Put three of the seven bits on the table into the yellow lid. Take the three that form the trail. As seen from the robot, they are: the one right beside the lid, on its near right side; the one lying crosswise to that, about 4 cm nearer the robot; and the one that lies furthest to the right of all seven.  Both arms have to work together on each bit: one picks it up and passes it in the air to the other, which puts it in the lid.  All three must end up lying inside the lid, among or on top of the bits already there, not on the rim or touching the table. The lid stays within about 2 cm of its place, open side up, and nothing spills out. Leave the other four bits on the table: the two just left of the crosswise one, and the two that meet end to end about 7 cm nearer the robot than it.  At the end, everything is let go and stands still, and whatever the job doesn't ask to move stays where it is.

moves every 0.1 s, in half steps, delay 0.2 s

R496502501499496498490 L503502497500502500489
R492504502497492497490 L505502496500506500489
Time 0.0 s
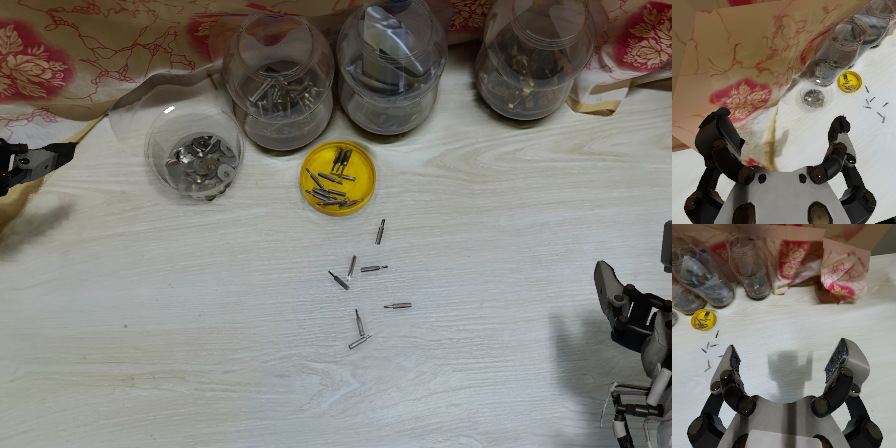C574 R572708303509555583599500490120e558704180 L430706339542559569586500448120e400697223

R482510503495482495484 L512504491501512498483
R474512505492472492489 L515508488501516498488
R467518509489468489484 L522514482501518498483
R461520511489466489489 L527516478501520498489
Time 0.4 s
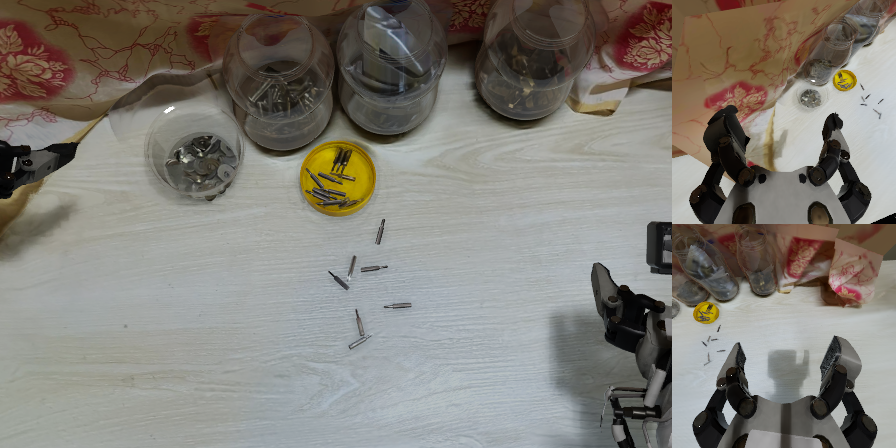C574 R568710303500558581600496503102e561703181 L433707337548558566581500442101e399697222

R452526513489464489483 L534518472501520498484
R450528514489464489488 L536520472501520498488
R447528512489464489484 L538520471499522496483
R450528514489466489489 L538520471499522496488
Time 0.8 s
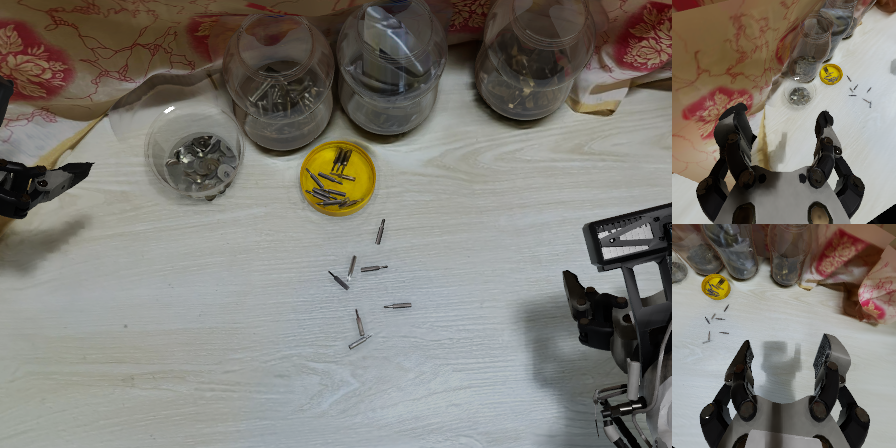C574 R558715306484565574595489530081e567702186 L440710333558556560572499430082e398696220

R450530514489466489484 L536520472501520498483
R450530514489464489489 L537520469501520498488e463484493
R450532514489464489484e526482549 L537520469501522498483e454478498
R452532513489464489489e524480551 L535524468499524498489
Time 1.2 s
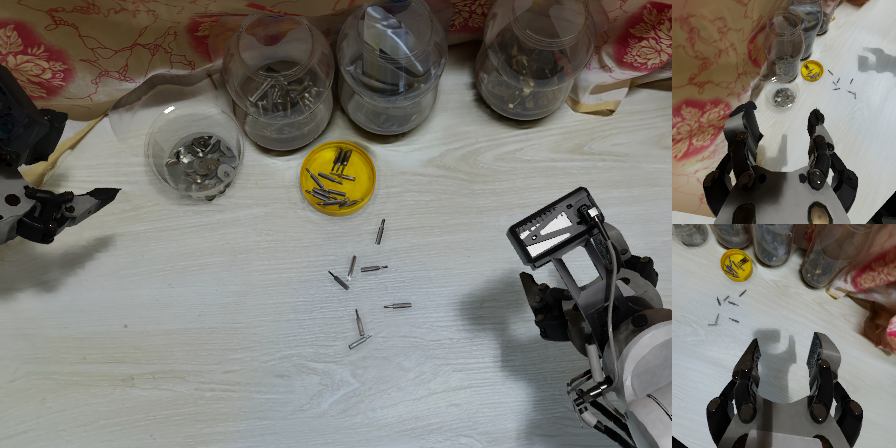C574 R547721308472573563583485554062e571700195 L448713327568553551561498420061e396695219

R454532513490464486484 L537522469499522496484
R454532513491466488489 L538520471501520498488e469482508
R449534512489464489484 L538518471503520497483e460478513
R450534514489464489489e512470565 L535524468500522500488
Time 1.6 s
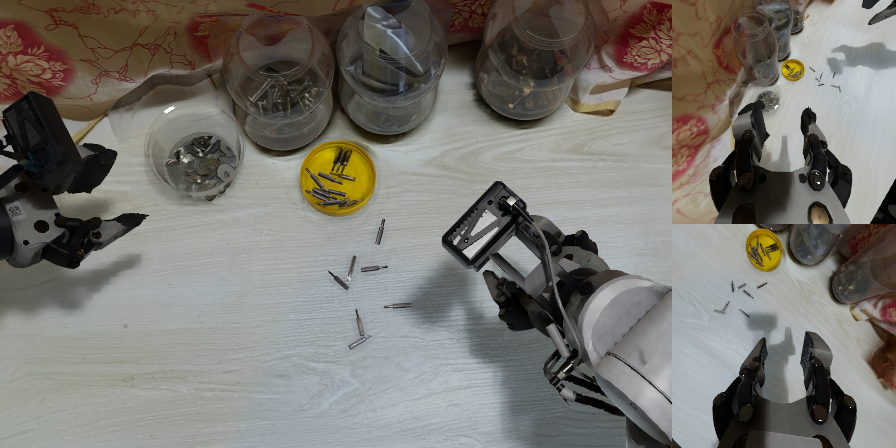C574 R537728310464580548564483575043e575696206 L456716321577550540547498412042e390693220

R450534516489464489484e516464568 L537524467499522498483
R458538512488464487489 L538518471501522498488e477486523
R459538511489466489489 L538518473501522498488e471480529
R456536512489466491494e489464567 L532520473502522499494
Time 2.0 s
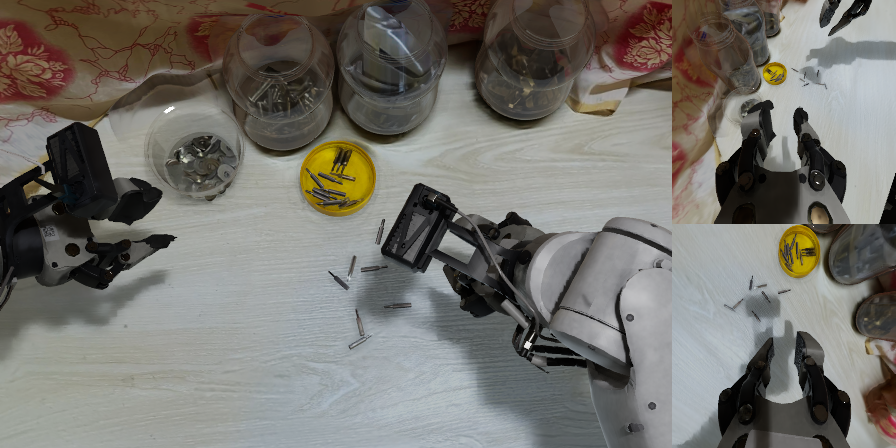C574 R527736312461587531540486590023e575691218 L464720315583548528533498406021e386690223

R475522509494480493500e507464548 L520512482499512498500
R486520508494480491500 L517510487499512498500e480482524
R483524505491474490500 L523510485501516498500e474478534
R479520506494480493500 L515512488502514501500
